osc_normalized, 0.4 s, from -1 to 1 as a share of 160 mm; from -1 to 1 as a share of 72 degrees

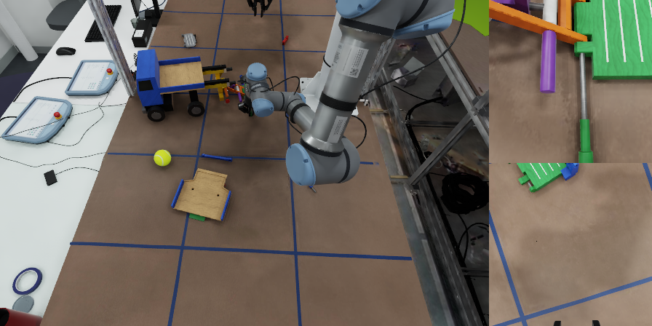R 357 -343 242, 0 0 -100, 95 -32 0, 32. L 382 138 17, 6 -25 -97, -97 -22 0, 13. Camera 379 1118 998, 2 -57 -82, -100 -3 0

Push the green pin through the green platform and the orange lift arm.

[0.000, 0.000, 0.000, 0.000, 0.000, 0.000, 0.26, 0.003, -0.010, 0.002, 0.000, 0.000, 0.000, 1.00]
